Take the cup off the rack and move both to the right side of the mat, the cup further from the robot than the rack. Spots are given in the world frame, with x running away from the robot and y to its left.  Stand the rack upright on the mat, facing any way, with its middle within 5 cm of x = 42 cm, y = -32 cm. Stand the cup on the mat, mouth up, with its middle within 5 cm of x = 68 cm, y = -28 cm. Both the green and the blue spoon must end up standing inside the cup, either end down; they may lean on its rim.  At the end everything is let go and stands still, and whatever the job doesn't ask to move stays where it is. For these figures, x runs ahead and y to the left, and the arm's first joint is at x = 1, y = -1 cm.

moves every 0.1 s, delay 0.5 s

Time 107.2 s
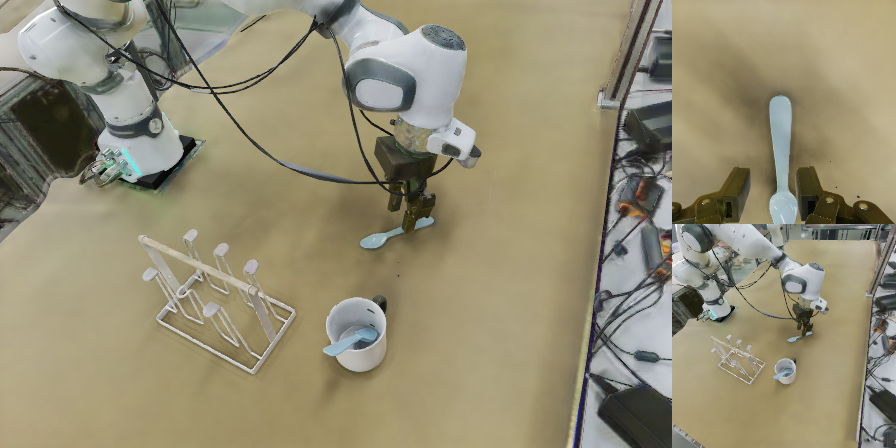C548 R509681406481598494538502407040e422553440

R505513491497498501500
R505510491497498501500
R505509491497498501500
R505508491496498501500
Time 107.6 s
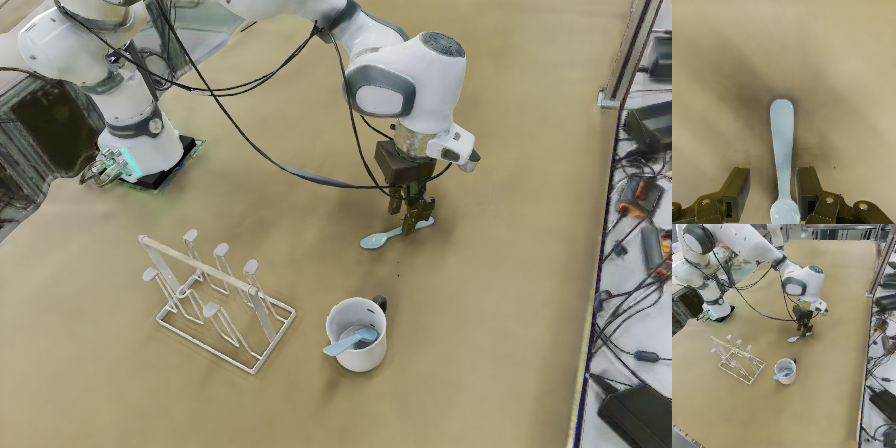C548 R509683406481598495538502407040e423554440

R505507491496498501500
R505507491496498501500
R505507491496498501500
R505507491496498501500
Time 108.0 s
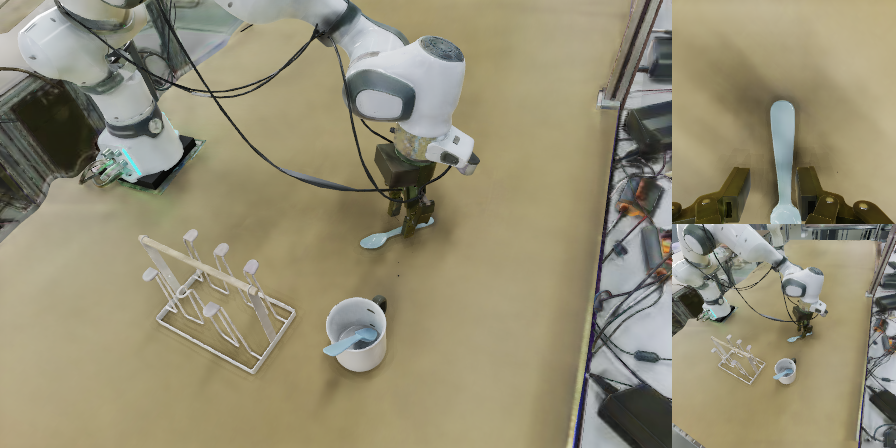C548 R509684406481598495538503407040e423555440

R505507491497498501500
R505507492497498501500
R505506493
R505504494
R505502494
R505502494
R505502494
R504502494
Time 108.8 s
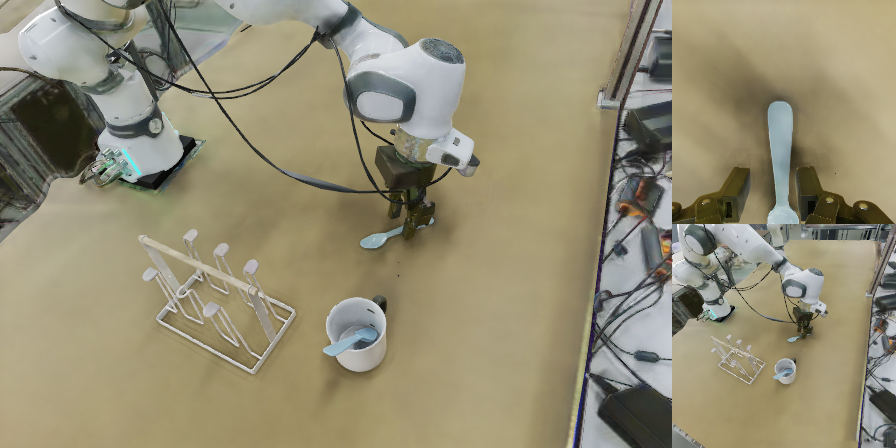C548 R509686406481598494538502408040e423555440

R504502494
R504502494
R504502494
R504502494
R504502495
R503502497
R501501499
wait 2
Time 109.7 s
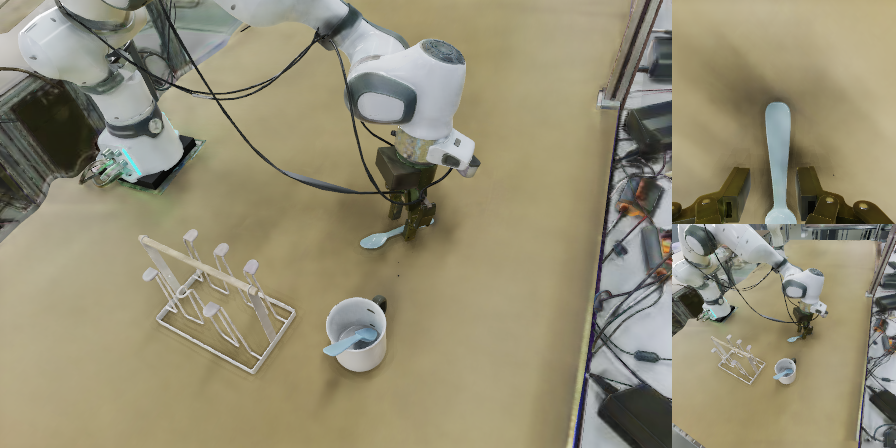C548 R510686405481598493539501408040e424556440

hold
hold
R499499500500501501460
R499499500500501501460
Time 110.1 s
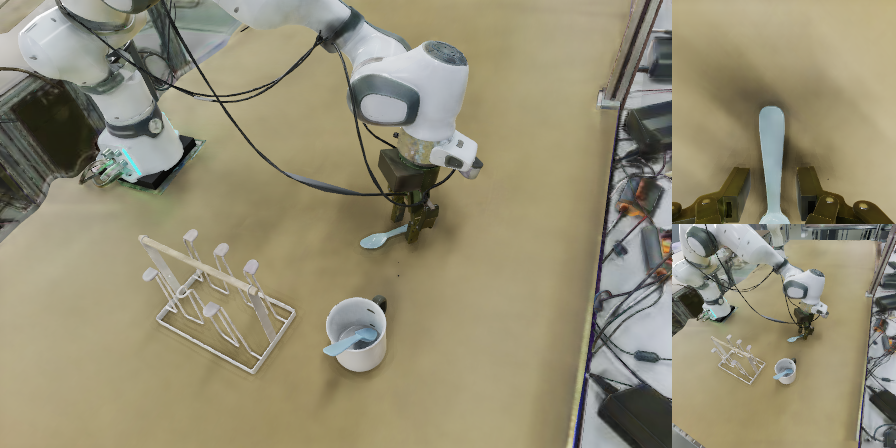C548 R511687404482598492539500408040e424557439

R499499500500500501460
R499500500500500501472
R498500500500500501484
R498500500500500501486
R498500500500500501487
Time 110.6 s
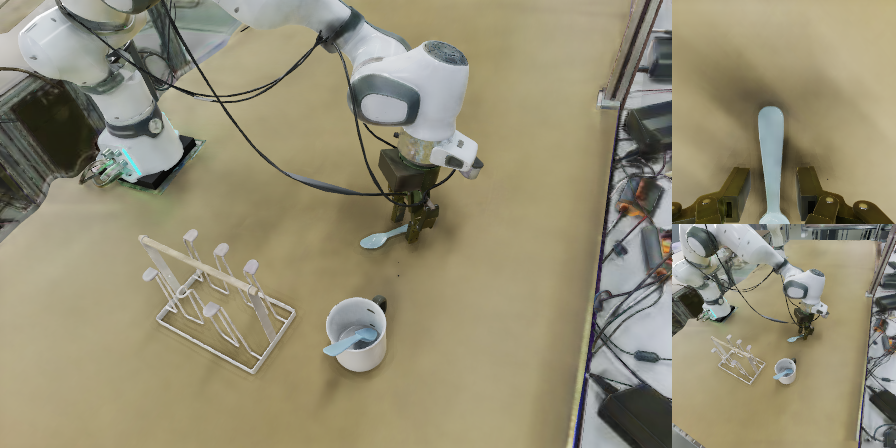C548 R511686404481598492539500408028e425557440

R498500500500500501487
hold
hold
hold
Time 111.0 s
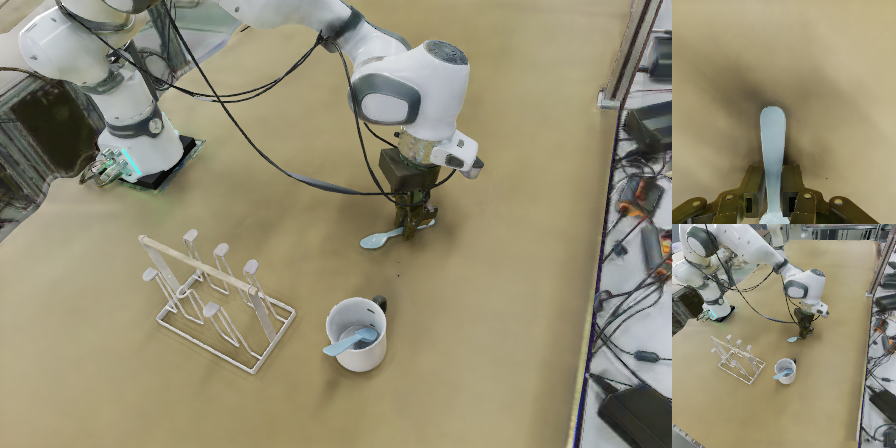C548 R511686404481598492539500408013e425557440

hold
R500491500
R500481499499501499490
R499470494498506497490
R496461491496510495490
R491458486495515492490
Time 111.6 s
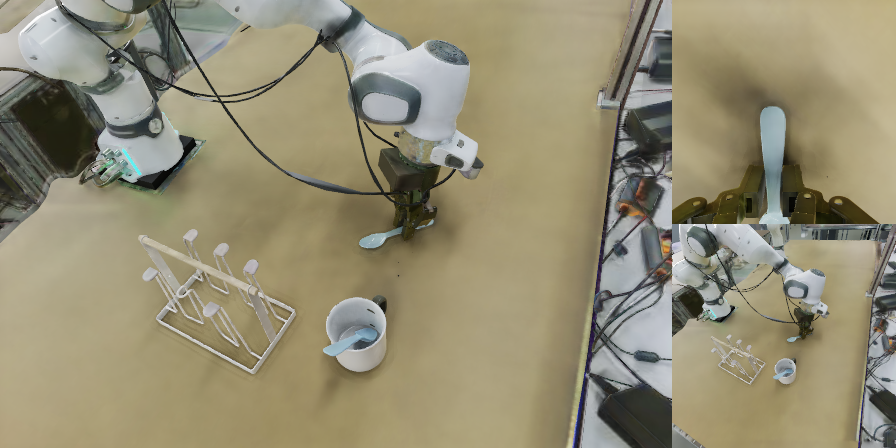C548 R510686404481598492539500408013e425557440

R486458483493519490490
R483462481493521488490
R481466480493523487490
R479469480493523487490
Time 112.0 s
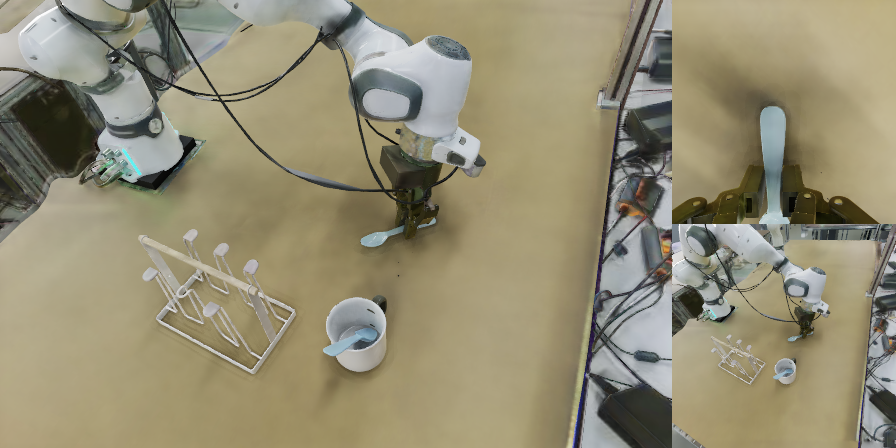C548 R512682402482598490535497406013e423555440

R479470480493523487490
R480471479493523487490
R480471478492523487490
R481471477491523487490
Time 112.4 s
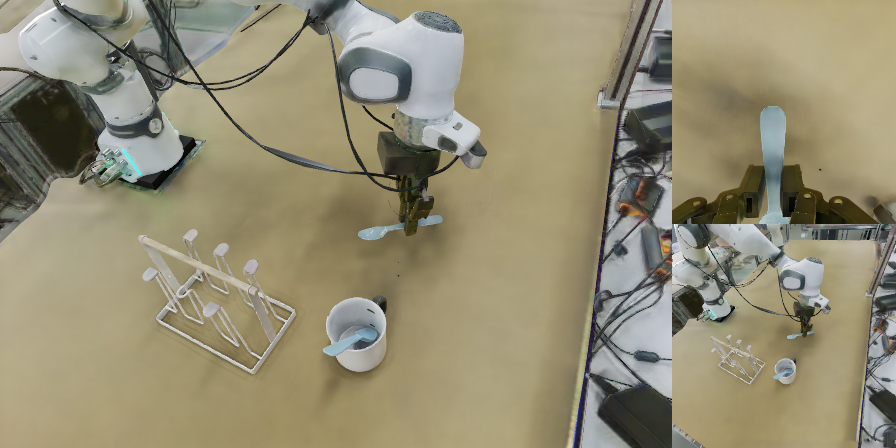C548 R511671394489598484514486402013e419548442

R481472478491523487490
R481472478491523486490
R481473478491523486490
R481473477491523487490
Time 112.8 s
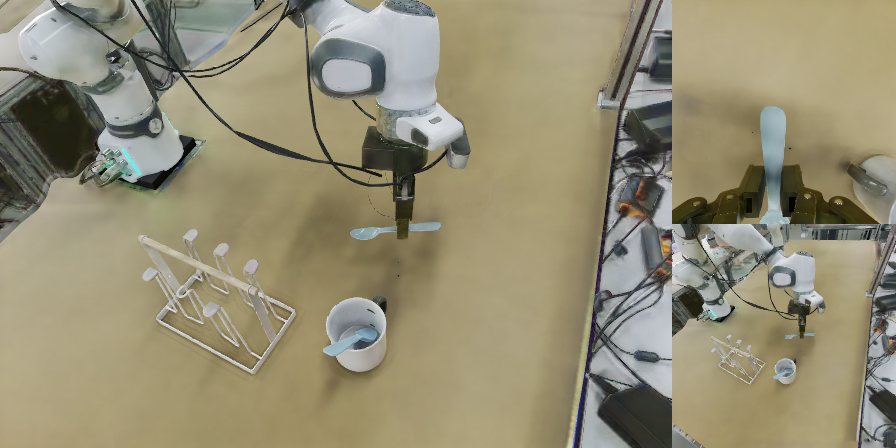C548 R508663385496597478487477403013e414542444

R481473477491523487490
R482474476492522487490
R482475476492522486490
R482476475492522486490
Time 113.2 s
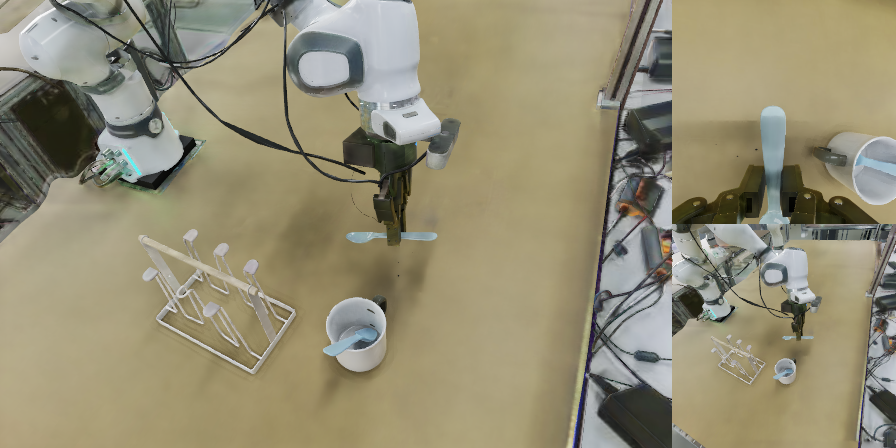C548 R505656375501595468461471413013e410538446

R481477475492523486490
R482478476492523486490
R482479476492522486490
R483480475492522486490
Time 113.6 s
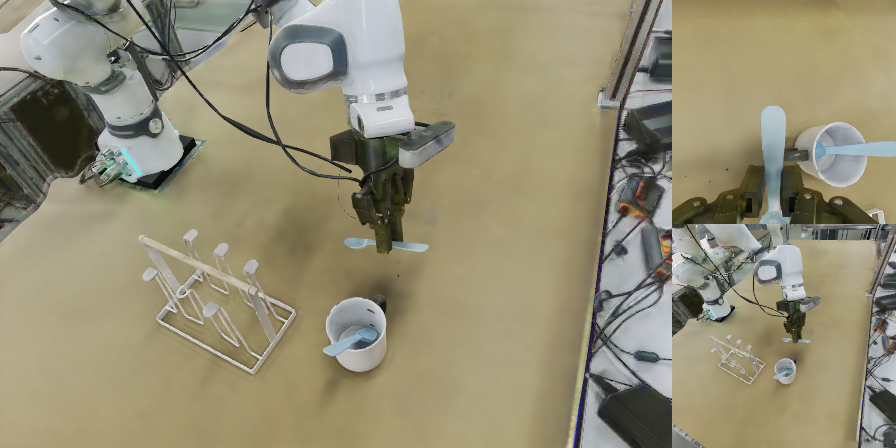C548 R502649365503590457437469429013e408535448

R483481473492522486490
R484483471492522487490
R486484469491522487490
R487488467491522487490
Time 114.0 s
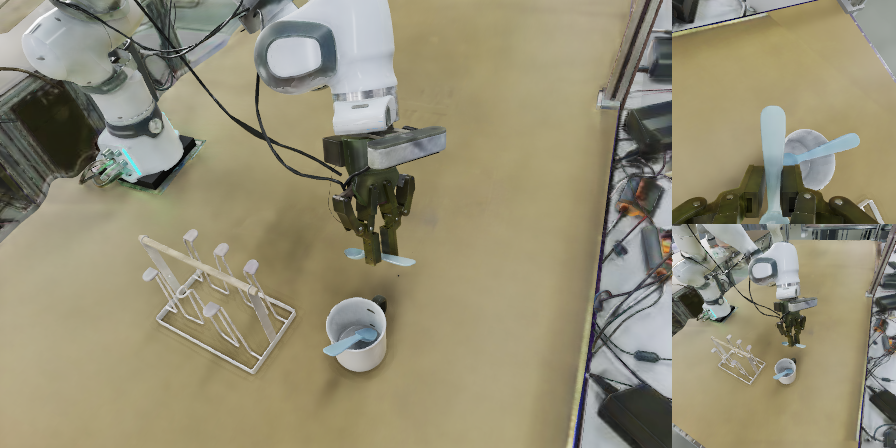C548 R498644355502585448418471450013e407534449

R488493467492522488490
R492498475494516491490
R494503477495514493490
R495505480495513493490
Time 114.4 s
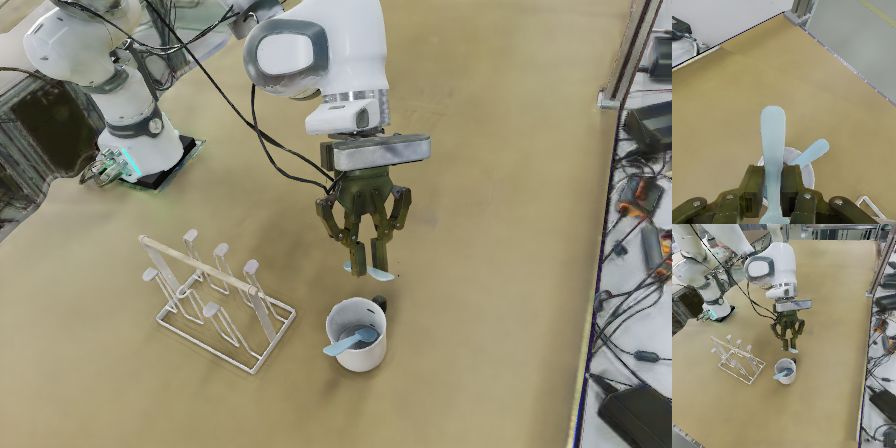C548 R493639346499580439406479474013e408534450

R494506481495513494490
R494505483495511495490
R495505486496509496490
R496505488497507496490
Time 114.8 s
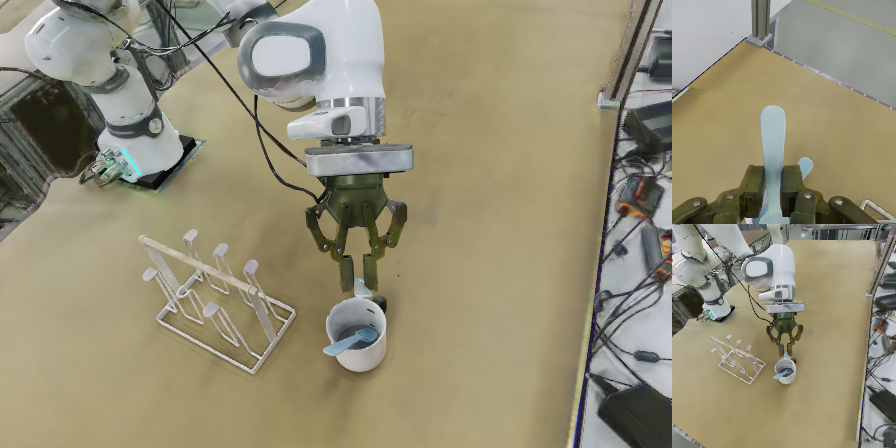C548 R490637338495575434401489494013e410536450

R495505489497507496490
R495506489497507497490
R494506489497506497490
R495505491498505498490
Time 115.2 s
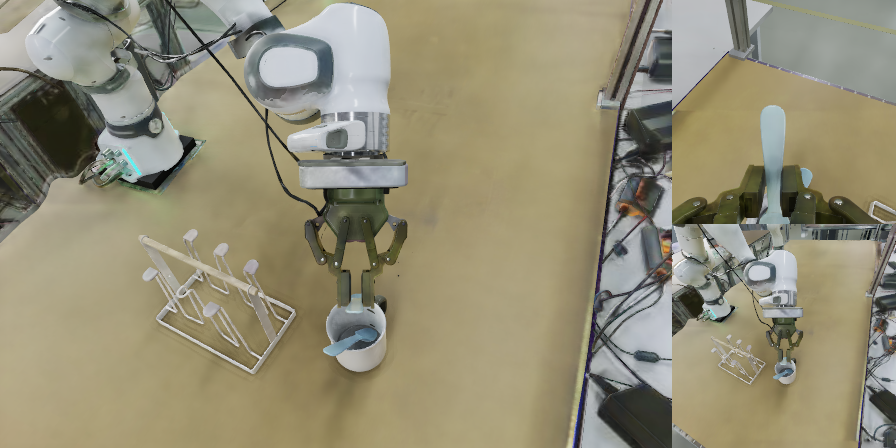C548 R489638333492572432400494506013e413539449

R496503494499503498490
R497501496
R497500497
R496500498
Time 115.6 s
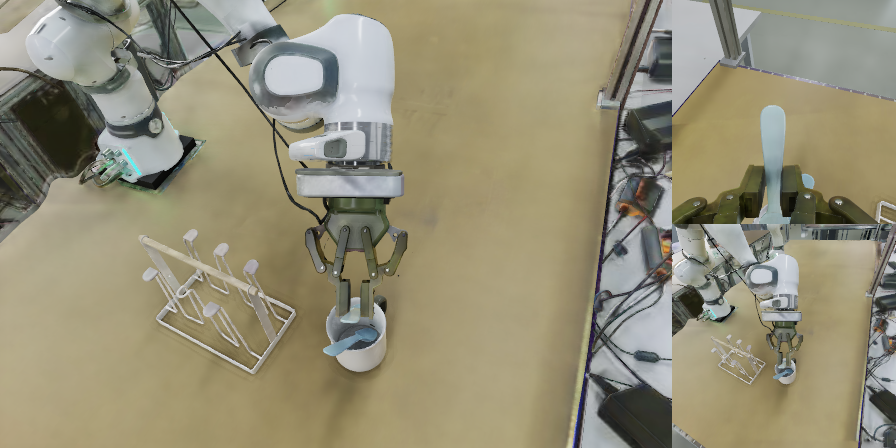C548 R488640331489571430401498513013e415541448

R496501498
R496501498
R496502499
R496502499
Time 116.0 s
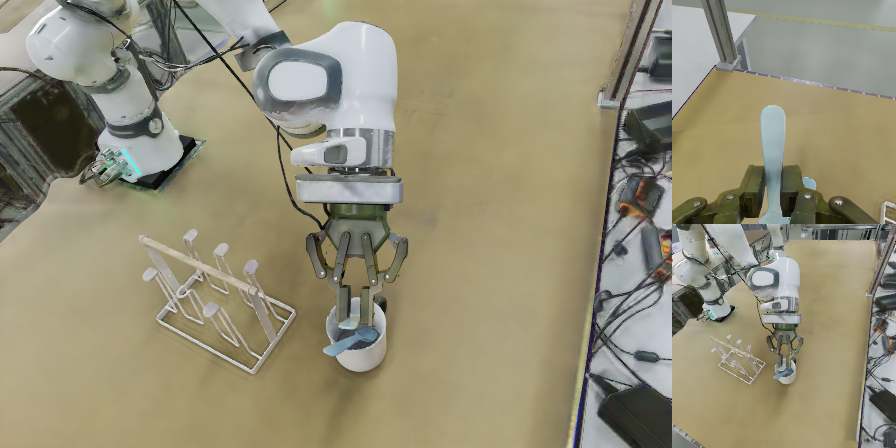C548 R488640329489570430401500515013e416542448

R496502499
R496502499
R496502499
R496502499
R497501500
R498501500
hold
R500501502
R500501502
